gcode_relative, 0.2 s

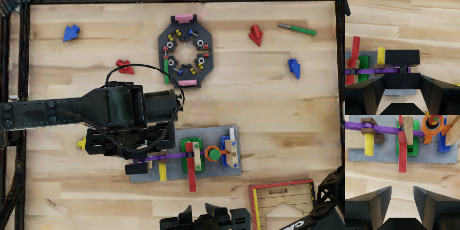R -170 -39 121, 31 14 -94, 11 -99 -11, 33. L -47 103 131, -51 -4 -86, -7 100 0, 50. Camera 3 -4 870, 5 3 -100, 0 -100 -3

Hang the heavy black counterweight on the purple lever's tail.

T1 G91 G1 X0.0 Y0.0 Z0.0 A0.0 B0.0 C0.0 S33.4
T2 G91 G1 X0.0 Y0.1 Z-2.3 A0.0 B0.0 C0.0 S7.0
